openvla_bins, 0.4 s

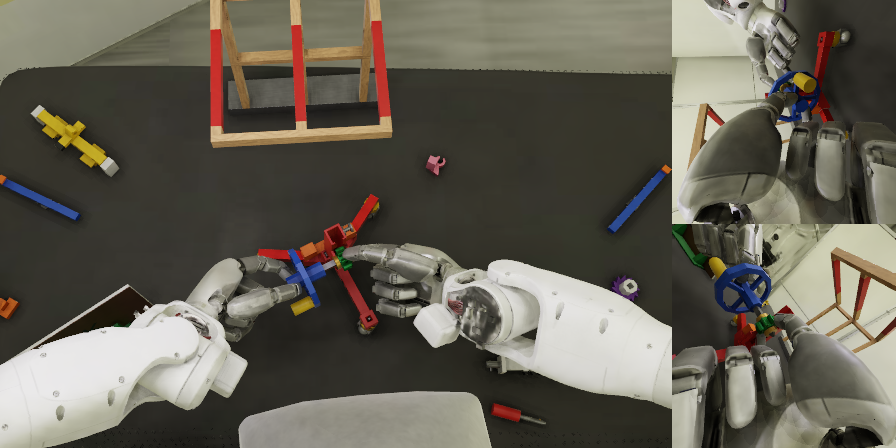R 18 44 926, -99 -14 -3, 5 -18 -98, 26, tips -49 -74 197, -46 -108 197, -28 -73 100, -8 -77 94, 10 -85 84. L -57 80 913, 88 1 48, -45 -29 84, 15, tips -45 82 191, -47 108 191, -28 77 99, -7 79 94, 11 85 83. Camera 1015, 0 -32 -95

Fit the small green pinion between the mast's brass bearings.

128 128 129 128 128 128 67 128 128 128 128 128 128 128 128 128 128 128 128 128 128 128 133 126 129 128 128 128 0 128 128 128 128 128 128 128 128 128 128 128 128 128 128 128
